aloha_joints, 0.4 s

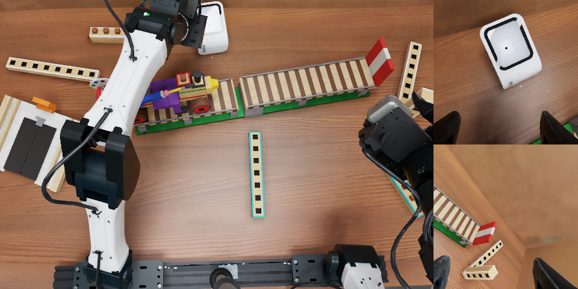R joints -4 45 76 -58 -3 -55, 232 -255 407, 91 -3 -42, 32 -58 74, 57. L joints -17 124 116 -44 0 0, 541 76 204, 59 -20 -78, -31 -95 1, 57. Camera 22 33 910, 31 -2 -95, -3 -100 1
[-0.290, 2.158, 2.021, -0.777, -0.003, -0.006, 0.55, -0.063, 0.782, 1.329, -1.019, -0.045, -0.961, 0.56]

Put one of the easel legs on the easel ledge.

[-0.177, 2.205, 2.053, -0.719, 0.040, 0.058, 0.56, -0.063, 0.782, 1.329, -1.019, -0.045, -0.961, 0.56]
